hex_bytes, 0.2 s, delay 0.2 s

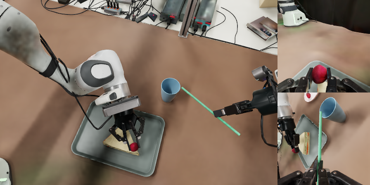R 264 554 214, -70 72 2, 68 66 33, 4. L -20 659 131, 29 44 -85, -95 2 -31, 31. Camera 754, 0 88 47, 100 0 0

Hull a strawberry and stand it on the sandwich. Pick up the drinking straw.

800800800800800800FFB800800800800800800FFF
